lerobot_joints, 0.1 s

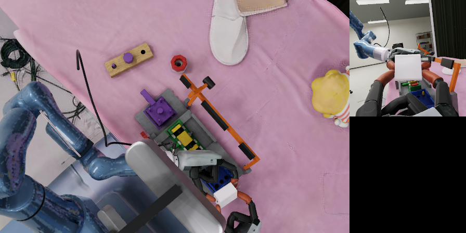R joints 17 -104 -5 -81 -85 81 69, 303 -115 162, 18 97 15, 97 -15 -16, 50, tips 29 97 123, 23 138 141, 4 69 73, -14 77 68, -33 79 67. L joints -33 -114 -21 -97 57 46 -4, 307 -88 167, -18 -98 -13, 97 -16 -16, 49, tips -17 89 124, -3 132 151, 7 71 81, 25 77 72, 45 80 77. Camera 223 -9 1374, 10 11 -99, 74 -67 0
{"right_j1.pos": 17.1, "right_j2.pos": -103.7, "right_j3.pos": -5.4, "right_j4.pos": -81.1, "right_j5.pos": -84.7, "right_j6.pos": 81.0, "right_j7.pos": 68.8, "right_grip.pos": 48, "right_thumb_x.pos": 28.7, "right_thumb_y.pos": 96.5, "right_thumb_z.pos": 122.9, "right_index_x.pos": 22.6, "right_index_y.pos": 137.7, "right_index_z.pos": 140.5, "right_middle_x.pos": 3.6, "right_middle_y.pos": 69.1, "right_middle_z.pos": 73.4, "right_ring_x.pos": -13.6, "right_ring_y.pos": 77.3, "right_ring_z.pos": 67.6, "right_little_x.pos": -32.5, "right_little_y.pos": 79.4, "right_little_z.pos": 67.3, "left_j1.pos": -32.7, "left_j2.pos": -114.1, "left_j3.pos": -21.2, "left_j4.pos": -96.8, "left_j5.pos": 57.1, "left_j6.pos": 45.8, "left_j7.pos": -3.7, "left_grip.pos": 49, "left_thumb_x.pos": -16.9, "left_thumb_y.pos": 88.9, "left_thumb_z.pos": 124.5, "left_index_x.pos": -3.1, "left_index_y.pos": 132.2, "left_index_z.pos": 151.4, "left_middle_x.pos": 7.0, "left_middle_y.pos": 71.3, "left_middle_z.pos": 80.6, "left_ring_x.pos": 24.7, "left_ring_y.pos": 76.8, "left_ring_z.pos": 71.6, "left_little_x.pos": 45.0, "left_little_y.pos": 79.6, "left_little_z.pos": 77.0}

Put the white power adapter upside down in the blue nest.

{"right_j1.pos": 17.1, "right_j2.pos": -103.7, "right_j3.pos": -5.4, "right_j4.pos": -81.1, "right_j5.pos": -84.7, "right_j6.pos": 81.0, "right_j7.pos": 68.8, "right_grip.pos": 3, "right_thumb_x.pos": 28.8, "right_thumb_y.pos": 96.4, "right_thumb_z.pos": 123.0, "right_index_x.pos": 22.6, "right_index_y.pos": 137.2, "right_index_z.pos": 140.5, "right_middle_x.pos": 3.6, "right_middle_y.pos": 69.1, "right_middle_z.pos": 73.4, "right_ring_x.pos": -13.6, "right_ring_y.pos": 77.3, "right_ring_z.pos": 67.5, "right_little_x.pos": -32.5, "right_little_y.pos": 79.4, "right_little_z.pos": 67.3, "left_j1.pos": -32.6, "left_j2.pos": -114.2, "left_j3.pos": -21.2, "left_j4.pos": -96.8, "left_j5.pos": 57.1, "left_j6.pos": 45.9, "left_j7.pos": -3.5, "left_grip.pos": 0, "left_thumb_x.pos": -16.9, "left_thumb_y.pos": 88.7, "left_thumb_z.pos": 124.7, "left_index_x.pos": -3.1, "left_index_y.pos": 132.2, "left_index_z.pos": 151.4, "left_middle_x.pos": 7.0, "left_middle_y.pos": 71.3, "left_middle_z.pos": 80.6, "left_ring_x.pos": 24.7, "left_ring_y.pos": 76.8, "left_ring_z.pos": 71.6, "left_little_x.pos": 45.1, "left_little_y.pos": 79.6, "left_little_z.pos": 77.2}
